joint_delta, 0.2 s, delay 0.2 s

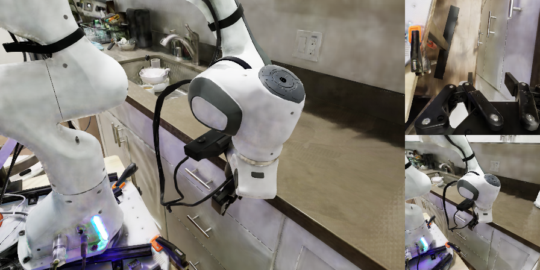R joints -89 -7 55 -160 36 141 10, 285 -158 -7, 3 32 -95, 96 24 11, 57. Camera 7 -505 438, 43 74 -51, 86 -51 0

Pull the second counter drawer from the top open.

R566903358534348766548493
